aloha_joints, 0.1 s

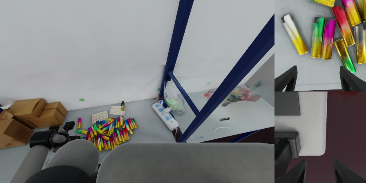R joints 54 19 1 -102 1 45 0, 67 -198 -167, -1 0 -100, 1 -100 0, 38. L joints 48 47 43 -131 49 75 -4, 258 420 81, 22 3 -97, 13 -99 -1, 58. Torso joints 720. Base. Camera 64 62 717, 70 1 -72, 0 -100 0
[0.835, 0.827, 0.758, -2.279, 0.854, 1.302, -0.072, 0.64, 0.948, 0.336, 0.024, -1.782, 0.019, 0.789, -0.008, 0.43, 0.720, 0.000, 0.000, 0.000]

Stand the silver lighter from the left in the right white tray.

[0.834, 0.827, 0.758, -2.279, 0.854, 1.302, -0.071, 0.66, 0.948, 0.336, 0.024, -1.782, 0.019, 0.789, -0.008, 0.42, 0.720, 0.004, 0.009, -0.006]
